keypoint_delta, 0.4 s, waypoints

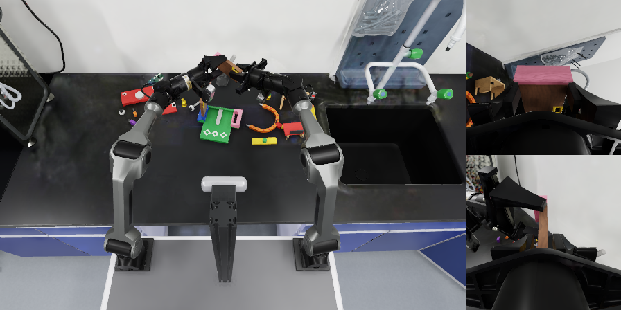R 23 712 744, -79 25 56, 57 -5 82, 28. L -29 710 769, 81 2 58, 17 -96 -21, 64. Camera 1038, 2 87 50, 100 -2 0

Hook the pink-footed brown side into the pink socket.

R488497509504499506500498498 L500500500493540509507460491
